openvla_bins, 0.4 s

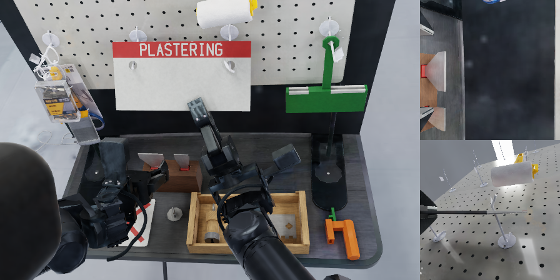R -22 -59 774, -42 -89 -18, 9 -24 97, 3. L -144 56 953, 16 -41 90, 99 1 -17, 83. Camera 883, -12 -63 -76

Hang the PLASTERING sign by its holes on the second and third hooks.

128 119 134 127 130 127 0 128 128 128 128 128 128 199
